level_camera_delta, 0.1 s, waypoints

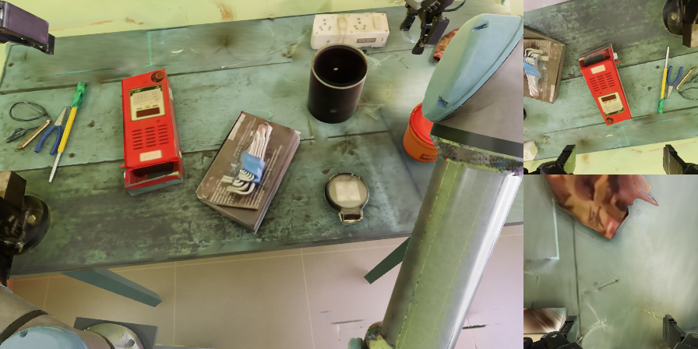R 332 679 677, -22 96 -15, 9 -14 -99, 87. L -326 340 356, 6 89 46, -99 0 13, 88. Camera 760, -4 90 43, 100 4 0

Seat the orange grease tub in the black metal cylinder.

R565488400497500523499
